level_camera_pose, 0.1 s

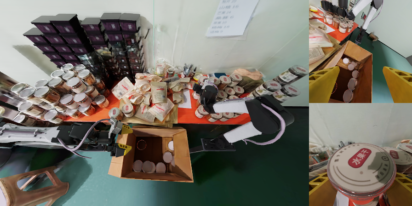R 376 557 503, 24 17 96, 97 -1 -24, 80. L -122 486 87, 95 30 0, 15 -49 -86, 93. Camera 974, 0 86 51, 100 0 0
R594639376524517596597499476080 L470622272595530500515451414093

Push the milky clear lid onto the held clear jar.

R595642374525519595597498475039 L469620272596529500514452414094
